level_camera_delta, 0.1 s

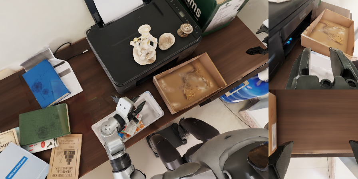R 495 590 357, -12 93 35, 85 -8 52, 81. L 17 608 136, 67 32 67, 74 -17 -65, 25. Camera 763, -1 96 28, 100 1 0

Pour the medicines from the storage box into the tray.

R500500500500500500501 L503514512497514510499
